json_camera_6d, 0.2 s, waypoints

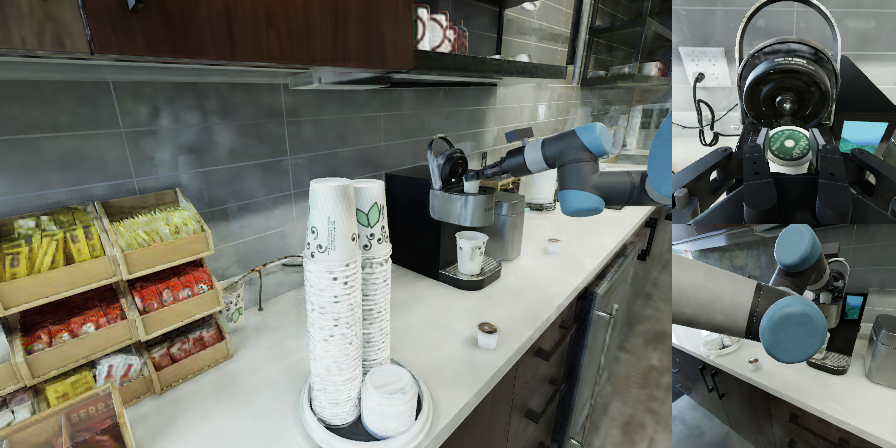R 392 -136 941, -55 15 82, 78 -24 57, 36. Camera 516, -6 -95 -31
{"arm": {"position": [0.392, -0.136, 0.941], "rotation": [-0.282, -0.959, -0.016, 0.783, -0.240, 0.573], "gripper": 0.036}}

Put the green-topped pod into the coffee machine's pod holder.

{"arm": {"position": [0.391, -0.126, 0.944], "rotation": [-0.278, -0.960, -0.012, 0.779, -0.233, 0.582], "gripper": 0.026}}
